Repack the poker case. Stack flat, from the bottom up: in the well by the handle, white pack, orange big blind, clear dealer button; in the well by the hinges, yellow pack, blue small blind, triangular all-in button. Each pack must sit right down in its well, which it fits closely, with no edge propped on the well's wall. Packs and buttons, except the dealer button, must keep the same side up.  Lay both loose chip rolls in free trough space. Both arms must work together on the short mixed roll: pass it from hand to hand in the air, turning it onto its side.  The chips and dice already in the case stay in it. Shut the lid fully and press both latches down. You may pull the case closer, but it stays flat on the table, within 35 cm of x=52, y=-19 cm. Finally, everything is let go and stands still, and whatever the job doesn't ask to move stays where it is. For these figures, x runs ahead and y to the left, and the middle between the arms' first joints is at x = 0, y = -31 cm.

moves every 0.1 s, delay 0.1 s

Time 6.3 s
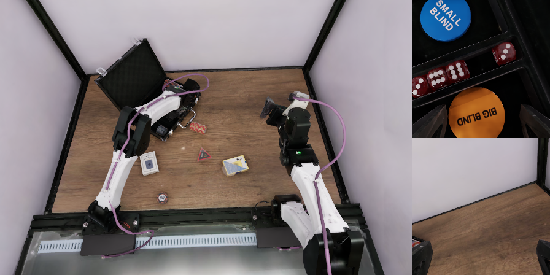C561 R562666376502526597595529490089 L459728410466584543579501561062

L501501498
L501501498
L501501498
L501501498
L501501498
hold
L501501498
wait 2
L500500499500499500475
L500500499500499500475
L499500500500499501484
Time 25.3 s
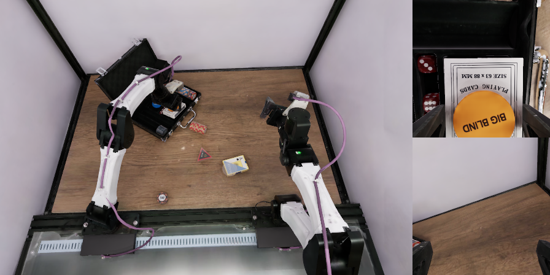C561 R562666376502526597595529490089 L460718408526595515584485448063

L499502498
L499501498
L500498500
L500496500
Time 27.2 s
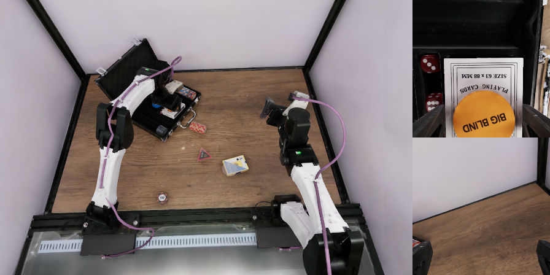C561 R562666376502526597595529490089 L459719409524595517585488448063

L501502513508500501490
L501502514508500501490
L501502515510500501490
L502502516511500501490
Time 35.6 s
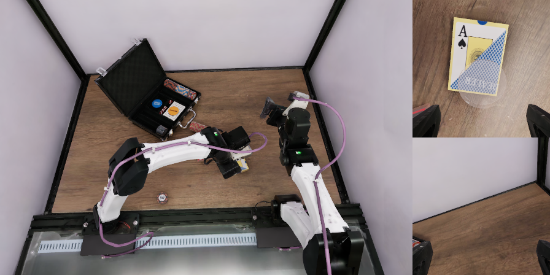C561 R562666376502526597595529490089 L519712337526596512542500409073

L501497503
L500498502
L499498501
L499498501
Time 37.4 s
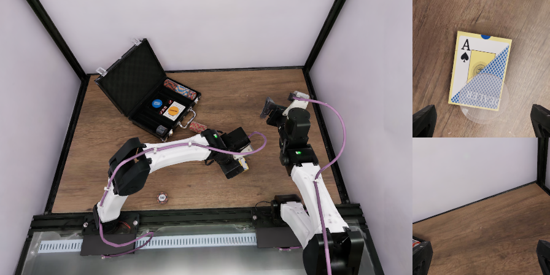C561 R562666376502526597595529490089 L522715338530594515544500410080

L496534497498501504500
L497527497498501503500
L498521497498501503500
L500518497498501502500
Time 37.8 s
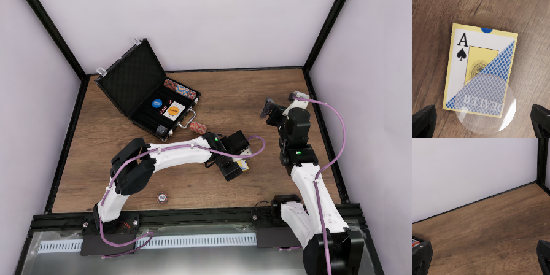C561 R562666376502526597595529490089 L521719338529595515544500410080

L499517497498501503500
L499517497498501503500
L498518497498501503500
L498516497498501503500
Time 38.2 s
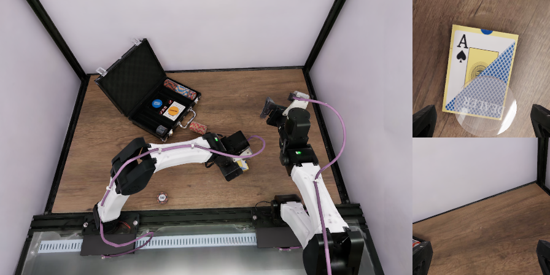C561 R562666376502526597595529490089 L521721338529595514544500410080

L499510498
L499503498
hold
L500499499
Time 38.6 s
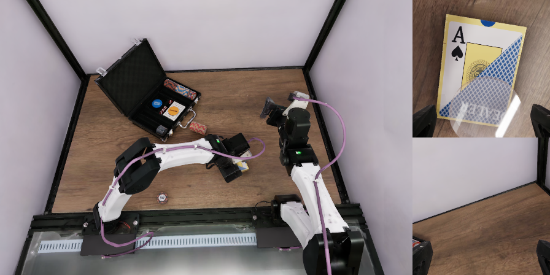C561 R562666376502526597595529490089 L520724338527596513544500410080

hold
L500498499
L500499499
hold
hold
L501498499
L501498499
L501498500
L501498500
L501498500
L501498500
L501498500
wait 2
L500498500500500500468
L501498500500500500468
L501498500500500500480
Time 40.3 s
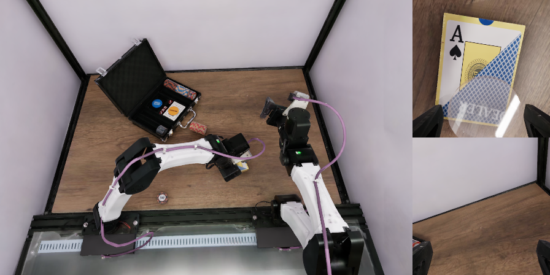C561 R562666376502526597595529490089 L520724338527596513544500410059

L501498500500499500490
L500498500500499500490
L501498500500500500490
L503490501501500498490
L505481502501499497490
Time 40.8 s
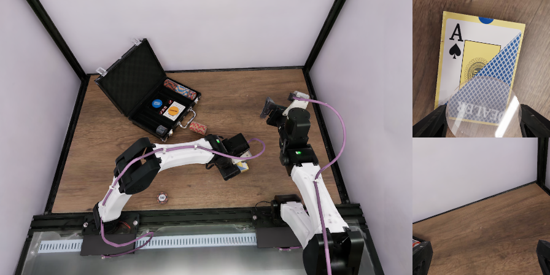C561 R562666376502526597595529490089 L520724338526596513544500410060

L506469503502499497490
L505457503502499497490
L494453510501497498490
L481453517500495500490
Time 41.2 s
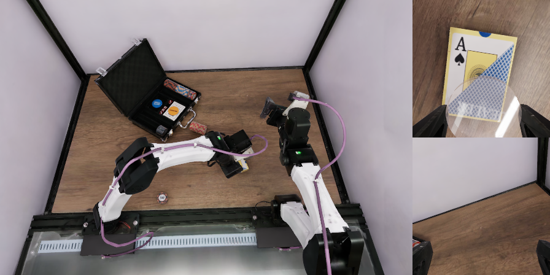C561 R562666376502526597595529490089 L522718339528595513544500410060

L465462531500492501490
L455471545500489501490
L445481561500487501490
L440489567500487501490
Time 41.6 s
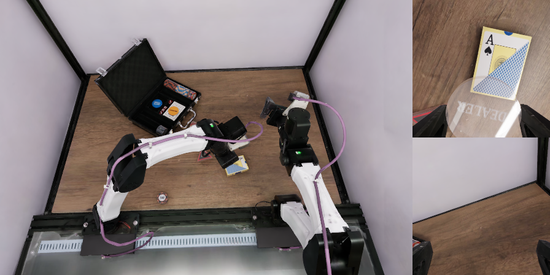C561 R562666376502526597595529490089 L515709346527595515550500413060

L437496567499487501490
L436499564499488502490
L436499563499488501490
L438499563498488501490
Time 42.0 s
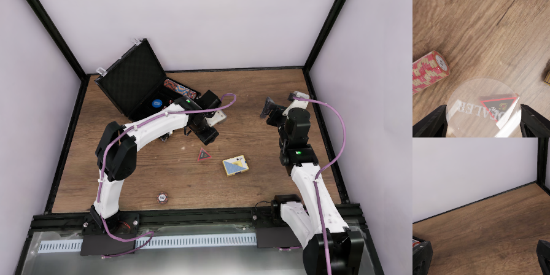C561 R562666376502526597595529490089 L496707368523596519564500423060

L440498564498488500490
L443500567498487500490
L448511566499488500490
L453518563500488500490
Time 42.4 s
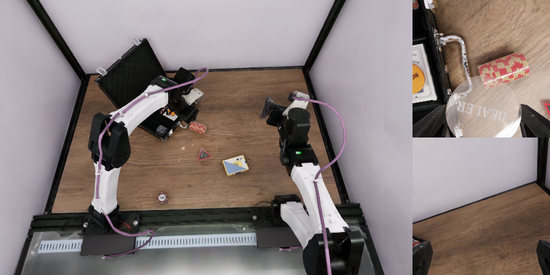C561 R562666376502526597595529490089 L476704390521595524576500435060

L461530553500489500490
L468536545500491500490
L478540529499494500490
L486540521500496500490
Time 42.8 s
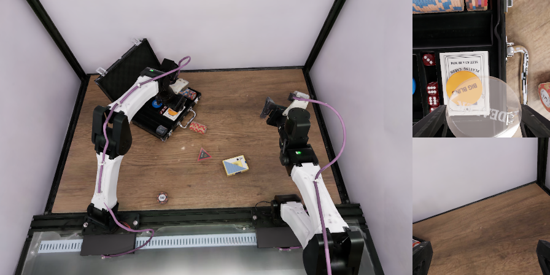C561 R562666376502526597595529490089 L463711405517595526583500445060

L493532510500498499490
L494528504499499500490
L495523501
L496518501
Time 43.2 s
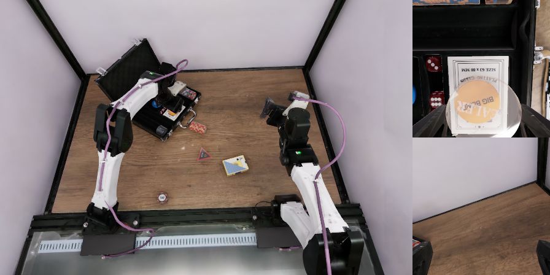C561 R562666376502526597595529490089 L461718408516595526585500447060

L496516501
L495516501
L495517500
L496515500
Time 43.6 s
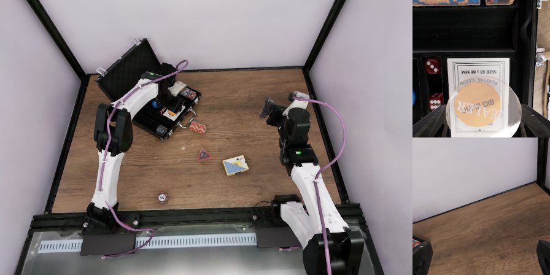C561 R562666376502526597595529490089 L461719408516595526585500447060

L498511499
L498503501
L499499501
L498499501
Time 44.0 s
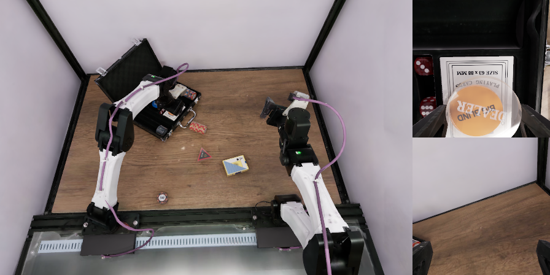C561 R562666376502526597595529490089 L461722408516596525584500447060

hold
hold
hold
hold
hold
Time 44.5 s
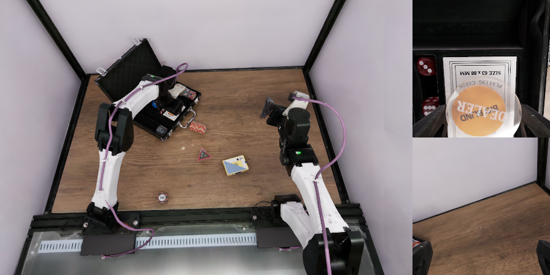C561 R562666376502526597595529490089 L460722408516595525585500447060

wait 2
L500499499500500500514
L500499499500500500512
L500499499500500500510
hold
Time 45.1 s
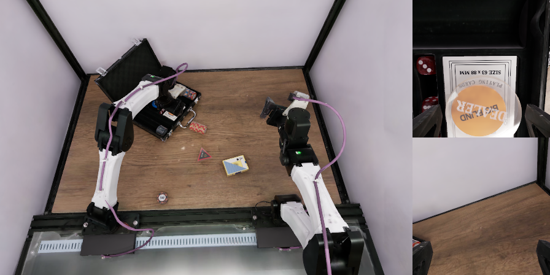C561 R562666376502526597595529490089 L460723408516596525585500447071

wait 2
L501490502501500499500
L502483504502500499500
L502470505503500499500
L502458506503500498500
L496460505503493499500
L488469502502486500500
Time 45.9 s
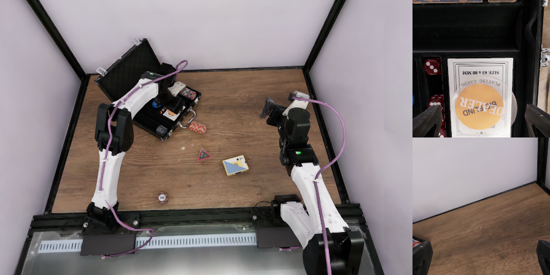C561 R562666376502526597595529490089 L461716410517595527585500447071

L478480506504472500500
L471481514508460499500
L464478524513447499500
L460475533518438498500
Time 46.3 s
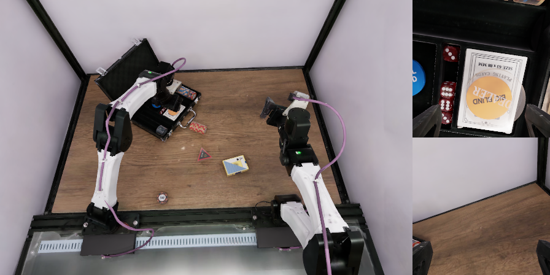C561 R562666376502526597595529490089 L455717409508595529596500471071

L459476534521435499500
L457480530521435501500
L462488524518443503500
L468495521515450504500
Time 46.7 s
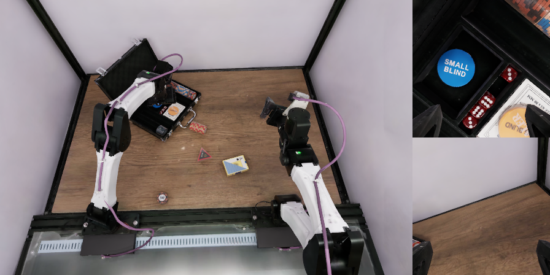C561 R562666376502526597595529490089 L447715415490591540598502520071

L476501519512461504500
L481509513508470504500
L485509506504479505500
L489503505504485504500
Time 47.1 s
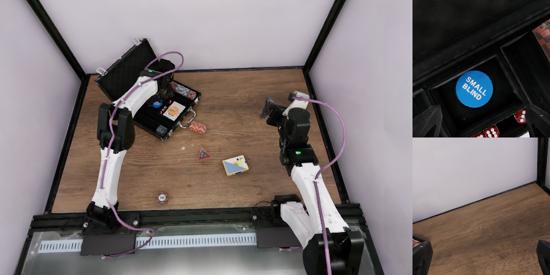C561 R562666376502526597595529490089 L442716421474587542585500552071

L491497505504490504500
L492496504503493504500
L493496503503494504500
L494497503502495504500
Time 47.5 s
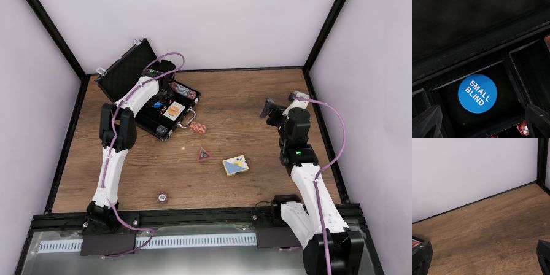C561 R562666376502526597595529490089 L441717422471586542581499558071

L494498502502496504500
L494498502502496504500
L494499501502497504500
L496499501501498503500
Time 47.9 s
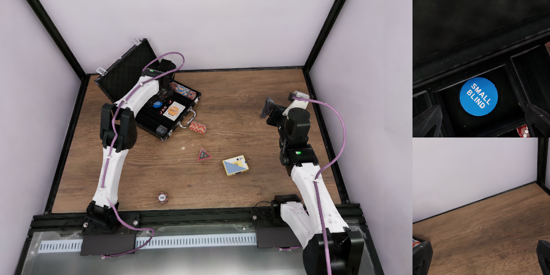C561 R562666376502526597595529490089 L439716422468585542580500560071

L497500501
hold
hold
hold
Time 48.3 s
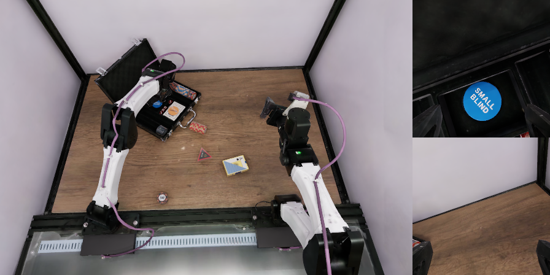C561 R562666376502526597595529490089 L439716422466584542579502561071

hold
L501505503501500499491
L501511507502500499491
L501519507502500499494
L501526507
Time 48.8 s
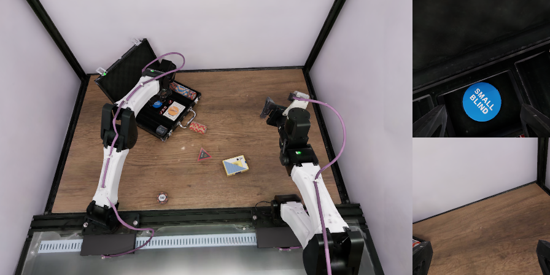C561 R562666376502526597595529490089 L439717423466584542579501561063

L500530503
L500530500500501500500
L500525499499501500500
L500520500
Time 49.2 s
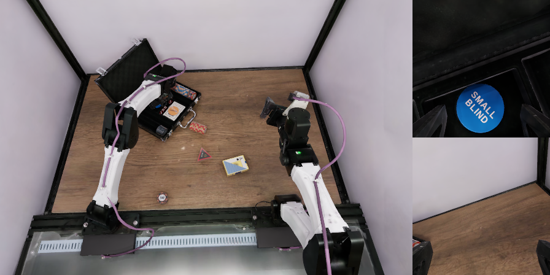C561 R562666376502526597595529490089 L439724423466584542579502561063

L501514501
L501510500
L501507500
L501507500
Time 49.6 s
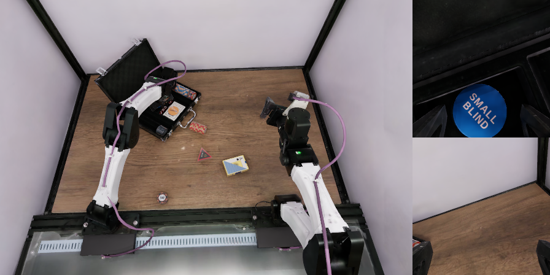C561 R562666376502526597595529490089 L439727423466584542579501561063

L500507499
L500507499
L500506499
L501503500
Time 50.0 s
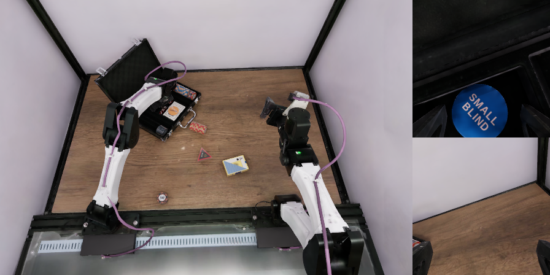C561 R562666376502526597595529490089 L439728423466584542579501561063

L501502499
L501502499
L501502499
L500501498
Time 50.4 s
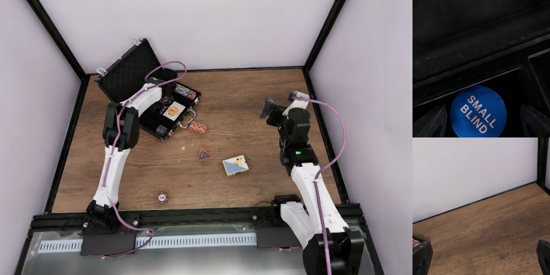C561 R562666376502526597595529490089 L439728423466584543579501561063

L501501498
L500501498
L500501498
L501502498
L501501498
L501501498
L500501498
L500501498
L501501498
L501501498
L500501498
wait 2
L500501498499500500474
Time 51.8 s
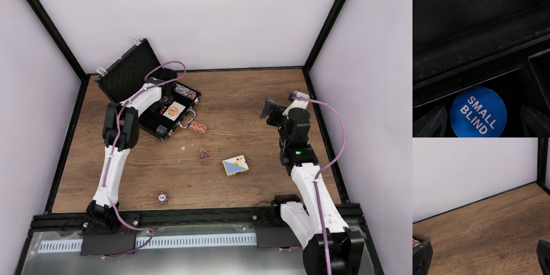C561 R562666376502526597595529490089 L438728423466584543579501561063

L500501498499500500474
L499500499499499500484
L499500499500499500490
L499500499500499500490
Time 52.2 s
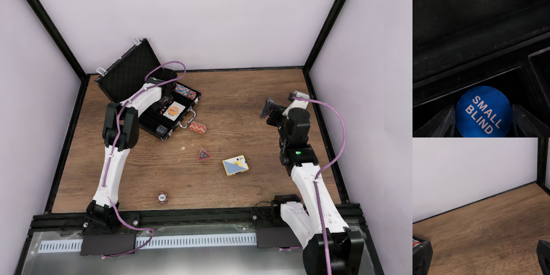C561 R562666376502526597595529490089 L439728423467584542580501561048

L500500499500499500490
L500491501
L500483503502499500490
L501469504
L502456509505499499490
L505445504505502499490
L507440499505505499490
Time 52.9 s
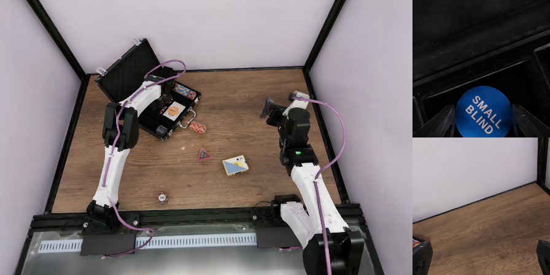C561 R562666376502526597595529490089 L438724422466586539579504561048

L514442489504513499490
L523435487507519498490
L535437484510525497490
L547443486513529495490
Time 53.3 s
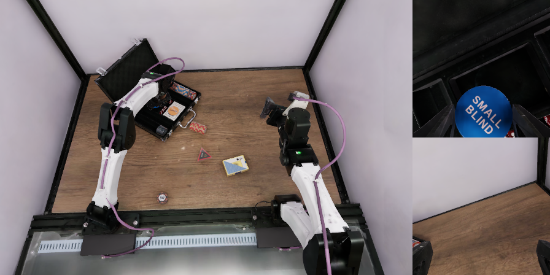C561 R562666376502526597595529490089 L439718414469588535585509552048

L558455484515534494490
L563464482515536493490
L568467473514540493490
L574465466514543492490
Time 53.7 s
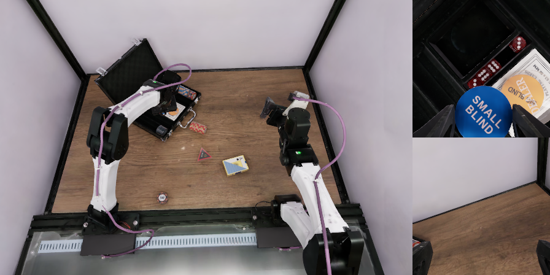C561 R562666376502526597595529490089 L451714402483589542597508524048

L578463458514546491490
L582462452513548490490
L583464450512548490490
L583466448511548489490
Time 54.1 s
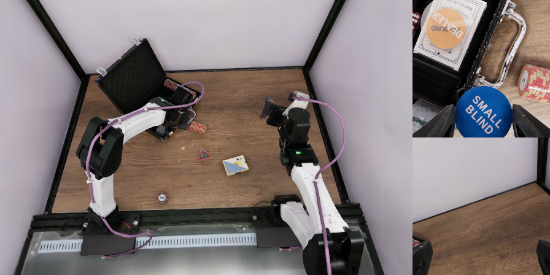C561 R562666376502526597595529490089 L470713383505590543598505480048

L581469446510548489490
L580471443509548489490
L579471443509547489490
L578470443508546488490
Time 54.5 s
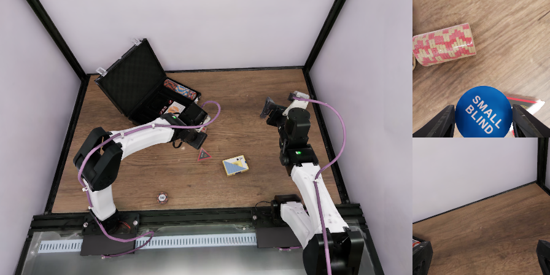C561 R562666376502526597595529490089 L493713361528590532574501433048

L573472449508541487490
L569473457508537486490
L561478469508530486490
L555484478507525487490
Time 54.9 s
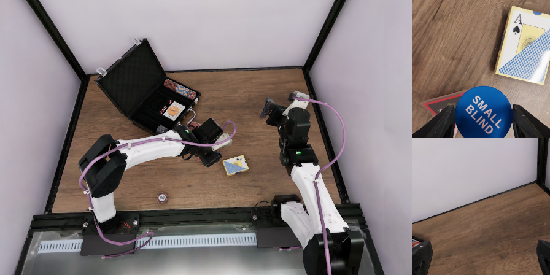C561 R562666376502526597595529490089 L507712345539590520548498412048

L545489487506518489490
L538490493505513490490
L533484499505508489490
L531478503506505488490
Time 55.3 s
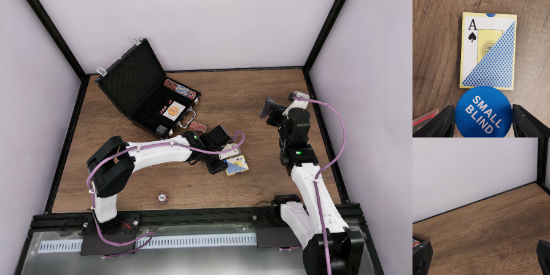C561 R562666376502526597595529490089 L513716339542590512533498406048

L529476506506504488490
L528476506506503488490
L528476506506503488490
L527477506505503488490
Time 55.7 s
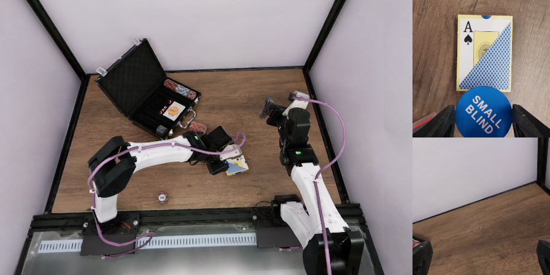C561 R562666376502526597595529490089 L514716339543590512531498405048

L525479506505502489490
L518484505504502492490
L510491503502501495490
L504496501
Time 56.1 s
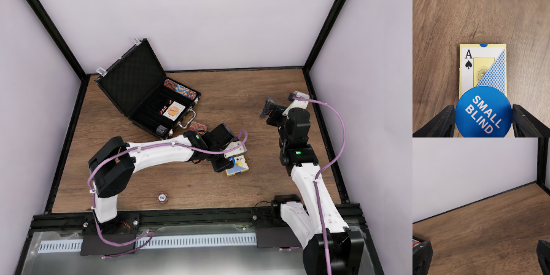C561 R562666376502526597595529490089 L520711340550585515529499404048

hold
hold
hold
hold
